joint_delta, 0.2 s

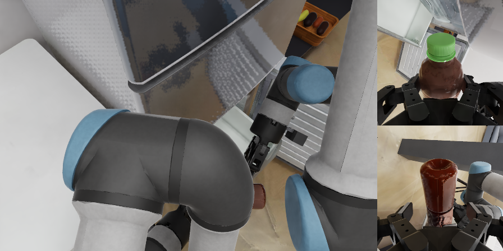R joints -228 -50 139 -124 -67 94, 270 -208 9, -21 82 -53, -31 46 83, 85. L joints -233 -8 126 -268 -116 -98, 307 -117 -24, 11 -88 -45, 43 -37 82, 60. Camera 187 59 757, 33 -33 -89, -71 -71 0

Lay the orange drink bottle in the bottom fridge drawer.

R513527512464510502501 L500500500500500500460
